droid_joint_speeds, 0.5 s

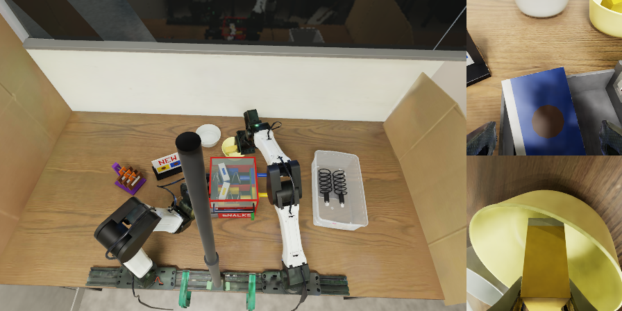R joints 16 140 122 -48 -18 90, 535 -50 64, 28 40 -87, -89 -24 -39, 25. L joints -35 94 26 35 -26 -16, 350 100 60, 86 -6 -50, -7 -100 -1, 71. Camera -112 -36 1008, 54 0 -84, 3 -100 2

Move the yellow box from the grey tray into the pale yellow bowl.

[0.00, 0.00, 0.00, 0.00, 0.00, 0.00, 1.00, 0.00, 0.01, -0.01, 0.03, -0.01, -0.01, 0.24]
